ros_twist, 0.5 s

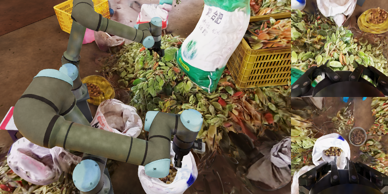R 390 -437 532, -7 -8 -99, -55 -83 10, 35. L 657 411 430, 4 1 -100, -48 88 -1, 88. Camera 135 -687 1368, 24 60 -76, 93 -36 1

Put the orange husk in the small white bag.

right_twist: {linear: {x: 0.000, y: 0.000, z: 0.000}, angular: {x: 0.00, y: 0.00, z: 0.00}}
right_gripper: {position: 0.034}
left_twist: {linear: {x: 0.011, y: 0.006, z: -0.050}, angular: {x: -0.01, y: 0.04, z: 0.06}}
left_gripper: {position: 0.083}
